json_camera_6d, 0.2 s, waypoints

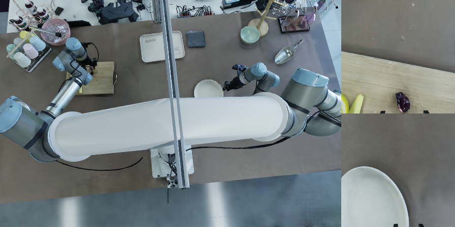R 365 -161 1686, -43 28 86, 90 4 44, 31. L -549 -309 1743, 1 28 96, 97 -22 5, 53. Camera 1647, -1 -27 -96
{"right": {"position": [0.365, -0.161, 1.686], "rotation": [-0.088, -0.959, 0.268, 0.898, 0.041, 0.439], "gripper": 0.031}, "left": {"position": [-0.549, -0.309, 1.743], "rotation": [-0.229, -0.934, 0.272, 0.973, -0.224, 0.051], "gripper": 0.053}}

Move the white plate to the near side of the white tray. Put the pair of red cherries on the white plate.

{"right": {"position": [0.357, -0.148, 1.711], "rotation": [-0.087, -0.959, 0.269, 0.898, 0.041, 0.437], "gripper": 0.032}, "left": {"position": [-0.550, -0.307, 1.761], "rotation": [-0.227, -0.935, 0.273, 0.974, -0.222, 0.051], "gripper": 0.053}}
